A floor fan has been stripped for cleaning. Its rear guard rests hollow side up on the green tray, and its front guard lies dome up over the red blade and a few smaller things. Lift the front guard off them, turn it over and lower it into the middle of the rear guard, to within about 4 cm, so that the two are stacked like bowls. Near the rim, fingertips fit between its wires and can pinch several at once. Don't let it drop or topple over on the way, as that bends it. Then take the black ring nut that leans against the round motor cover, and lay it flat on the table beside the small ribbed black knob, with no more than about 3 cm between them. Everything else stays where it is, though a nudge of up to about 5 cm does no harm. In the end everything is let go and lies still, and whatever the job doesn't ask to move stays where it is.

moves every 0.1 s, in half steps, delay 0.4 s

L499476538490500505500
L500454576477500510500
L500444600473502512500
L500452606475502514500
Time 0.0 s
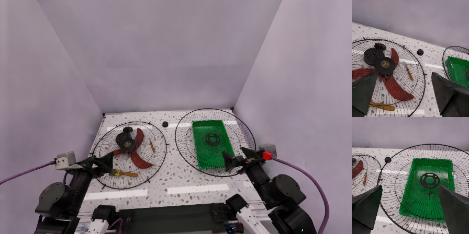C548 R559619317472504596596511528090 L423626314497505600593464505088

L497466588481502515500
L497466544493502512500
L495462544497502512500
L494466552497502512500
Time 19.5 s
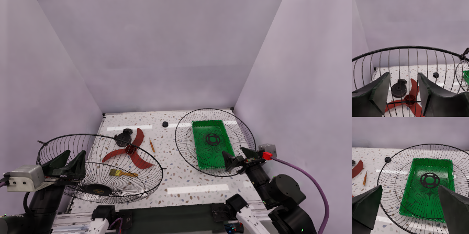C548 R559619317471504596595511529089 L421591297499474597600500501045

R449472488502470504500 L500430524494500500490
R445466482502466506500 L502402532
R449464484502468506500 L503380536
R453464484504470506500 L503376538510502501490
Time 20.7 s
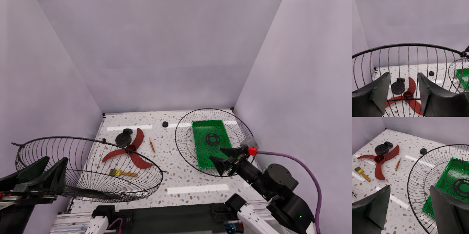C548 R538618312432510573574512566064 L424576292503482598600498496045

R453460464501464510500 L558376587539540495490
R460460471501470510500 L550384580537538495490
R472468478501478508500 L538396573532532498490
R468466469501474508500 L542404575532532498490
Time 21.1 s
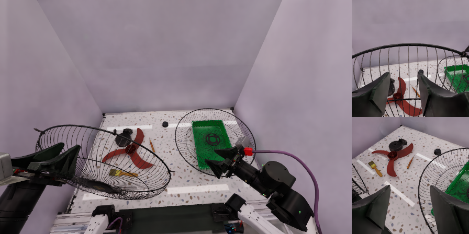C548 R533617309425511566567513573064 L428574298511483598599495488045

R461458459501464510500 L550404580532538496490
R450456448501456510500 L555404591534540497490
R448456444499452510500 L542408608533532492490
R449458438499448508500 L548418606533540494490
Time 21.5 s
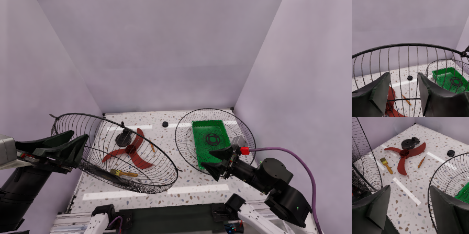C548 R529616306418511556558515580064 L435570304526480594596493472045

R455456434499448510500 L559430595528550496490
R468460449499462510500 L547438570526542496490
R474462448499464508500 L542446557526540498490
R478462450499466508500 L534454551526536500490
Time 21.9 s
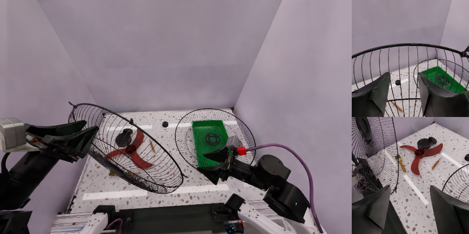C548 R522614300408511538540517590064 L442566312543477588589493455045

R480462452501466508500 L532462555522534500490
R485470465499474508500 L522460550522526500490
R487474467500478506500 L518464548522522500490
R490472469500480506500 L512474551518518499490
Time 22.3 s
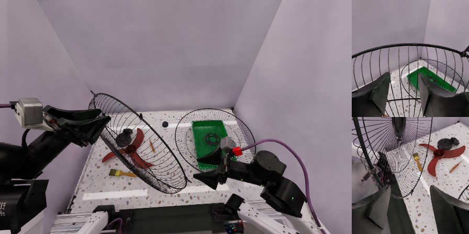C548 R517611293403510520522519596064 L450565319560477577577492437045

R490470469502480506500 L510480555516516499490
R490470471502480506500 L508484557514516499490
R490472471500480506500 L506484557514514499490
R490472471500480506500 L506486557514514501490
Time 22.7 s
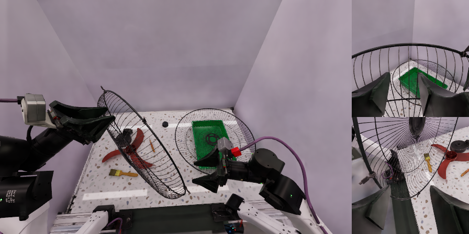C548 R516610290401510511513521597064 L453565319568475569570494429045

R494472477502484506500 L502484552514510499490
R497474482502488506500 L498482552514506499490
R499476486502492506500 L494480548514502497490
R501476488502494506500 L495476544514500497490
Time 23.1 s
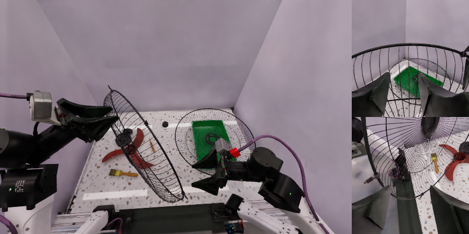C548 R514610287401510504506522597064 L455566321573476564565494424045

R501476490502496506500 L492476546514498497490
R501476492502496506500 L492478548514498497490
R500480494502498506500 L493478542514498497490
R498488496 L494476530516498499490
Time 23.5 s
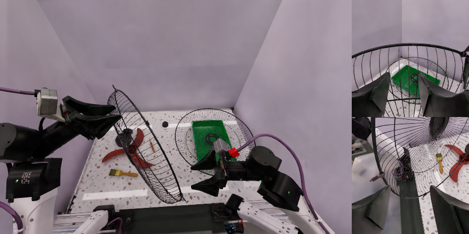C548 R514609286400510501503522598064 L456567322575477562562494422045

R498496498 L495476516516498499490
L498472496518498499490
L501470486518498501490
R500502506 L501476486514498501490
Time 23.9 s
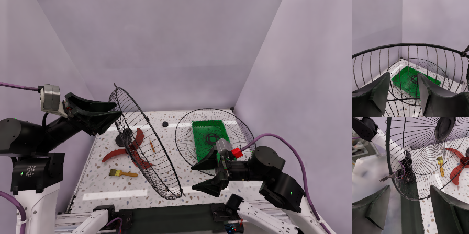C548 R514606285400507499501521598064 L455568328575477562562491422045

R500502504 L501484490510498501490
R500502504 L499490492506498500490
L498492496
hold
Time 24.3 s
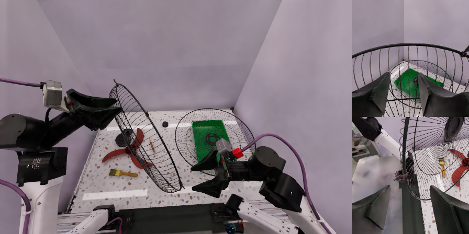C548 R514606284400507498499521598064 L455565329575474561562495422045

hold
L498500504
L498500504
hold
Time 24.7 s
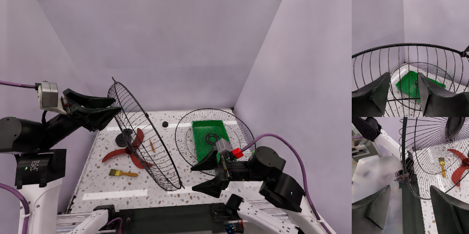C548 R514606284400507498499521598064 L455564327575472560562498422045

R474490496496500494500
R451480490491500487500
R427478486489500485500
R420494498485508483500
R425516512489514483500
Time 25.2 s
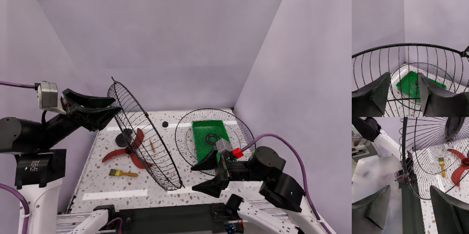C548 R512605283400507497498521598064 L455564327575472561562498422045

R441516515493516489500 L500504502
R455506513496512496500 L500504502
R475492508500510502500 L500504502
R477484506502506506500
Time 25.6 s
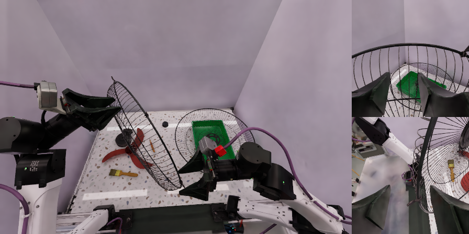C548 R498604281401515493497527596064 L455563327575472560562498422045

R484476501501504510500
R482474499501502510500
R480480498501500508500
R482482499501500508500
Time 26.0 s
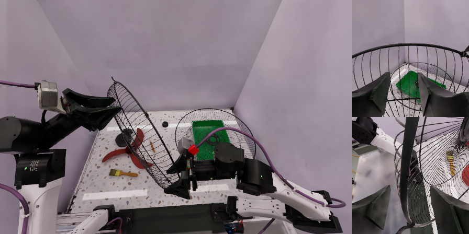C548 R492608283402520497503528596064 L455564328575473561562497422045

R484482499501500508500
R486480497501500508500
R486482495501500508500
R490482495501500508476
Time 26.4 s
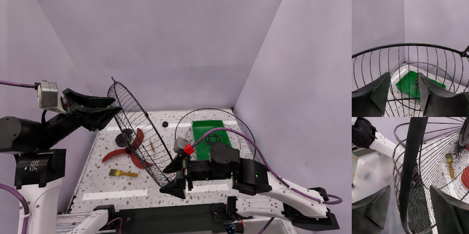C548 R488608283402520497503528596064 L455564328575473561562497422045

R496480496501500508476
R502480498501500508483
R504482498502500506500
R504482496
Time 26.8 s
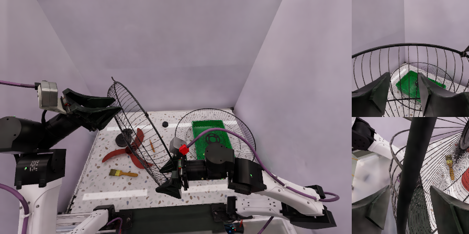C548 R486608283402520498503528596057 L455564328575473561562497422045

R504484496
R504484496
R504488496500498504460
R504490496500500504460
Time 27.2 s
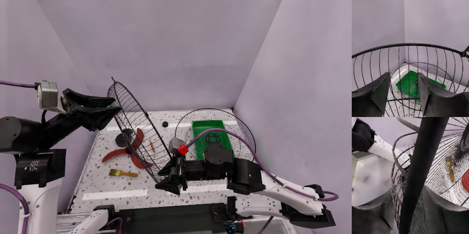C548 R485608283402519498503528596042 L455564328575473561562497422045

R504492498500500502472
R504494494500496502483 L504502496
R504494494502496502483 L504502496
R504494494502496502483 L504502496
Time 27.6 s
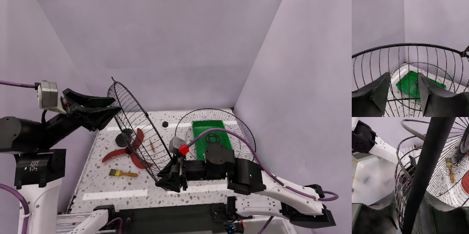C548 R485606283402518500505528596018 L454564328573472562564497423045

R504494494 L504502496
R504494494 L504502496
R504494494 L504502496
R502494494 L502502496
R502494494 L502502496
R502494494 L502502496
R502494494 L504502496
R502494494 L502502496
R502494494
R502494494
R502494494
R502494494
R502494496
R502494496 L502500498500502500514
R500494496 L502500500500502500506
R498496498
R491486513504506506490 L497510508494498500500
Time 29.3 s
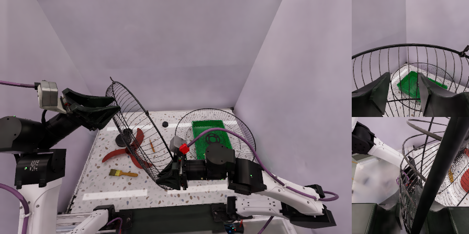C548 R486606283402518499504528596018 L454564328574472561563497423045

R486476523507512511490 L497514510492498497500
R484472527509514513490 L497514512490496497500
R484470525509512515490 L497514512490498497500
R486472523509512515490 L482518501492496499500
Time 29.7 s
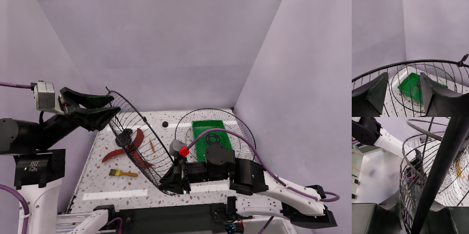C548 R488609279403523492499532595018 L455562327575470559562501421051

R487470519507510515490 L471520490492496499500
R491474513507506513490 L460522477
R493478508505502510490 L463516463
R506456506508500503490 L473512480498498494500
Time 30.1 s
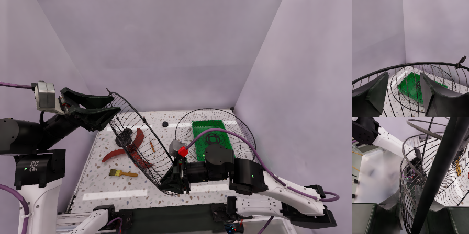C548 R487609281403522494502531595018 L455563327575471559562500421051

R515432511510502495490 L482514503497492488500
R521424512511502493490 L489512517495490486500
R541442519515504483490 L479528539489478483536
R558480529516508469490 L468540552483466481536
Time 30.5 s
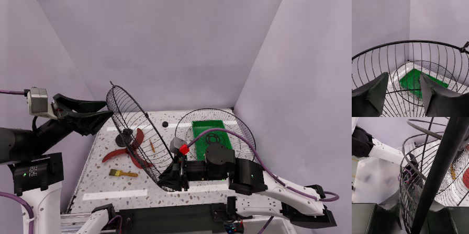C548 R486606283402520498504529596018 L446567325570472566567494426051

R567524537515512455490 L457562559475458482527
R569558541514514445490 L451576560473452488500
R556574530510510451490 L456562549478460494500
R558582527508508450490 L457572543476462500500
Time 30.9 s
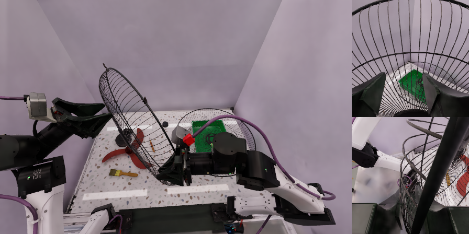C548 R489591284402519500504522597018 L445571327565471570570487430085

R558580527510508453490 L455578537475462506500
R552562522509506463490 L464572529477468506500
R554560524511508463490 L464580523475468510500
R560564529511510463490 L463586517475468514500
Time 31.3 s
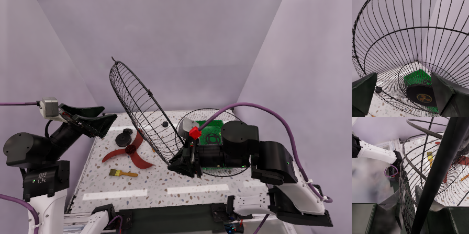C548 R497595290407537509515512598018 L440581334548478585581473447086

R554556526511510467490 L467578513477472514500
R560562531513512465490 L465584507475474518500
R566568531515512463490 L464586503474474522500
R562566527513510467490 L468578502476478520500
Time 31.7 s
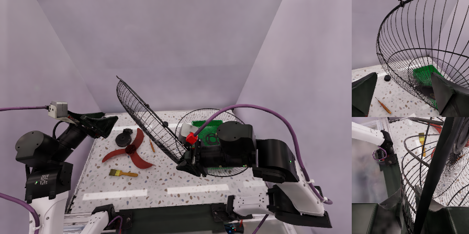C548 R502601292413548513517506598018 L436591337538489592587470461086

R570578529513512463490 L468586494474478524500
R574586530511514459490 L467586489472480526500
R566582527509512461490 L471576490476482524500
R570588529509514459490 L469578484474484526500
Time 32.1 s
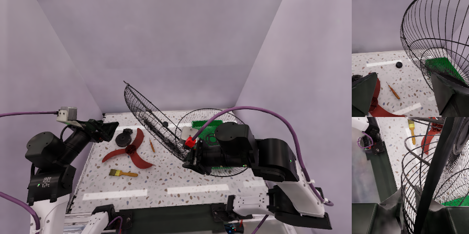C548 R507606296419556519521496598018 L431603337527504596592471475086

R574594534511516457490 L468584477472484528500
R568586527509514461490 L471570480476488526500
R574586530511516459490 L470574472474488528500
R578588534513516457490 L468574467471490532500
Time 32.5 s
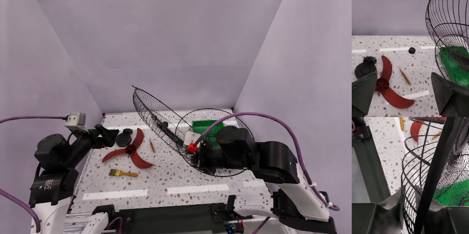C548 R514613300427563526523487596018 L428614335518518597596476487086

R570580531513516461490 L474564472476492528500
R575584536513518459490 L481542481484496521500
R575584538515520459490 L487522493493498513500
R570576533513518463490 L492508499497500510500
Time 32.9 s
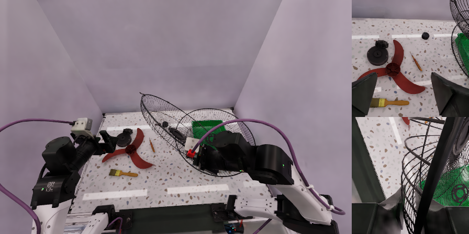C548 R521624303438571533523477595018 L423626330507535593599487497086

R575580536515520461490 L496502502499502508500
R579580540517520459490 L498500502502502506500
R571572538515520463490 L498498504502502506500
R579576538515522459490 L500496504
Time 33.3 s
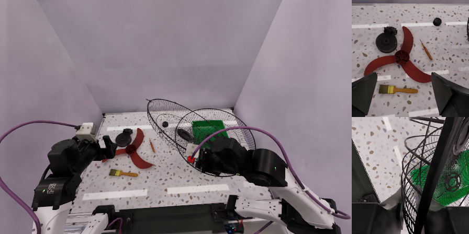C548 R528634307448576539523469592018 L421630328504540591600492500086

R581578540517524457490 L500496504
R575572536517522461490 L502496504
R586574535517524457490 L502496502
R589574539519524455490 L502496502
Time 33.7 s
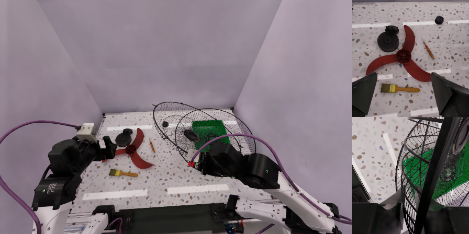C548 R533641310457579544522462590018 L421631328503541591600494499086

R581564536517524459490 L500496502
R588566535517524457490 L500496504
R586560533517524459490 L500496502
R586560531517524459490 L500496502
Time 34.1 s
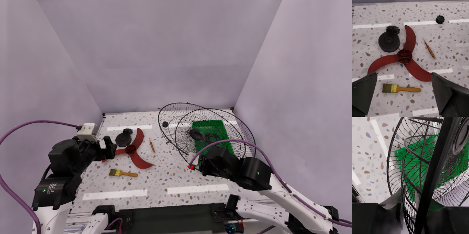C548 R538650314467580551519453586018 L421631328503541591600495499086

R579546522515524465490 L500494502
R575538520513524465490 L500496502
R571534517513522467490
R571536515510522469490
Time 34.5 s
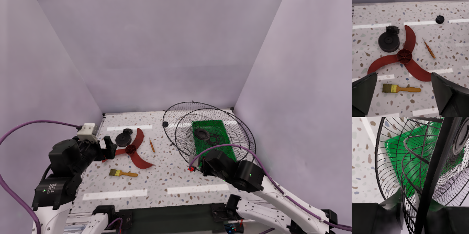C548 R544659318477579557516446582018 L421631328503541591600495499086

R573536512510524469490
R571534510508524471490
R570530507508524471490
R570530507508524471490
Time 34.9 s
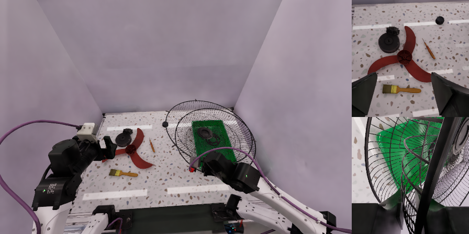C548 R547663321483577561513440579018 L421630328503540592600495499086

R570530505506524470490
R568528503506524472490
R564524501504524474490
R562520499504522476490
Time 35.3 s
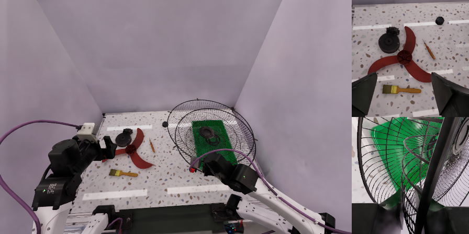C548 R549665322487576563512438577018 L421630328503540592600495499086

R560518497504522478490
R560518497504522478490
R559520494502522478490
R557518494502522478490
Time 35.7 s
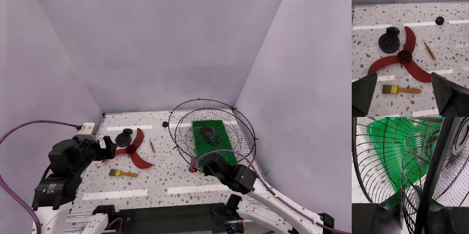C548 R550666323489576564511437577018 L421630328503540592600495499086

R546510496501520482490
R538504497501516486490
R528500498501512488490
R518500499501508492490
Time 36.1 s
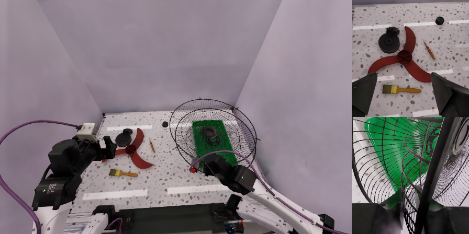C548 R552668323493576565511436576018 L421630328503540592600495499086

R510500499500504494490
hold
hold
hold
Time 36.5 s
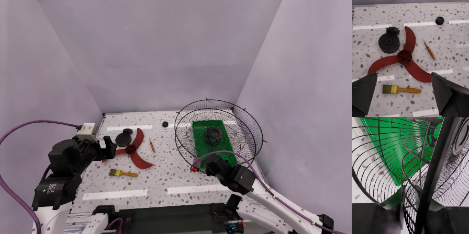C548 R557668323502575566513434574018 L421630328503540592600495499086

hold
hold
hold
R498526498502498504490
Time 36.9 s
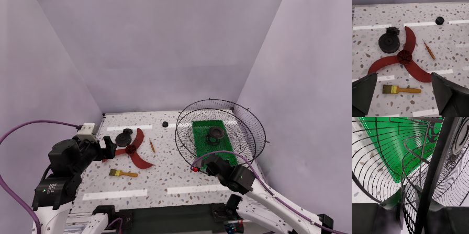C548 R558668323503575566512434574018 L421630328503540592600495499086

R498552498504496506490
R496548498504496506490
R492544501505496510490
R481532509509494515490
R479526510511494517490
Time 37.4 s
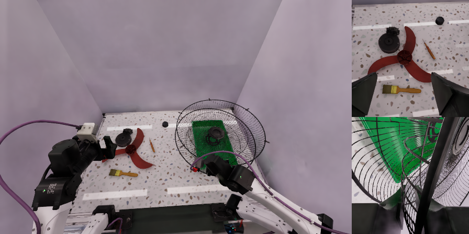C548 R559673322504576565511435575018 L421630328503540592600495499086

R479526508507494515490
R477520510507494513490
R475516512505494512490
R477516508505494510490
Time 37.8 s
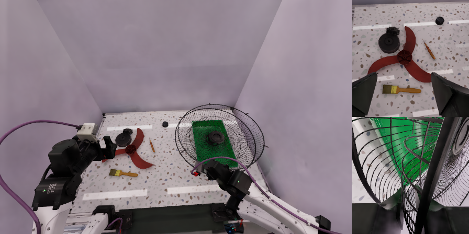C548 R560680321504575566512434575018 L421630328503540592600495499086

R479512508505494510490
R479514508505494510490
R481510509505494510490
R481506507503494508490
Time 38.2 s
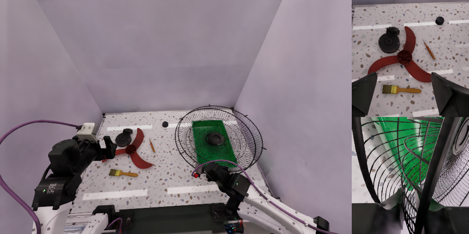C548 R560684321503575566513434574018 L421630328503540592600495499086

R484502505501494508490
R485498507502494506514
R485496509502494506509
R485492511502492506516
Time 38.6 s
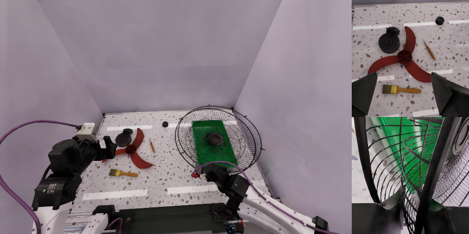C548 R559685322502574568514433573018 L421630328503540592600495499086

R484504503492490505508
R486510497488490505507
R485514493486488505500
R479514490486488505500
